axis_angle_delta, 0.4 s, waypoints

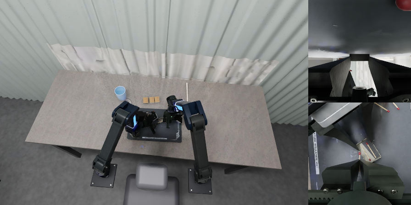R 363 -56 43, -9 36 -93, 99 -6 -12, 1. L 368 -12 16, 40 -75 -53, 88 47 0, 31. Camera -100 -21 1161, 48 3 -88, 6 -100 0

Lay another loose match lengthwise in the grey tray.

right position: 0.8 1.8 0.4; rotation: 0.20 -0.19 0.96 20.0; gripper: 0.0
left position: 0.0 0.0 0.0; rotation: 0.70 0.45 0.55 0.1; gripper: 2.1
